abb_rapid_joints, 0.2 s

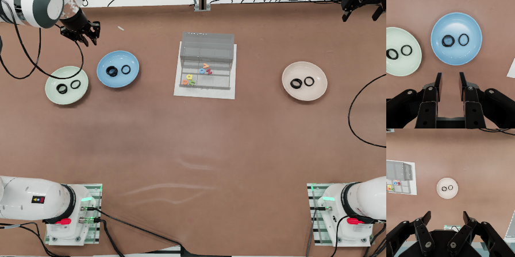R joints 7 -1 -2 -98 0 90 5, 523 -475 403, -12 -1 -99, -1 -100 1, 88. L joints -3 1 -7 -118 1 121 -20, 558 420 284, 7 0 -100, 13 -99 1, 28. Camera -44 20 1046, 32 3 -95, 0 -100 -3
T_ROB_R: MoveAbsJ [6.9,-0.6,-1.6,-98.2,0.1,90.3,5.3], vmax, fine, tool0;
T_ROB_R: g_MoveTo 88.3;
T_ROB_L: MoveAbsJ [-3.0,0.8,-7.1,-117.6,0.8,121.3,-19.7], vmax, fine, tool0;
T_ROB_L: g_MoveTo 27.8;

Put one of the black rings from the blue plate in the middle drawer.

T_ROB_L: MoveAbsJ [-3.3,-1.3,-7.3,-128.4,7.1,135.8,-35.1], vmax, fine, tool0;
T_ROB_L: g_MoveTo 27.5;
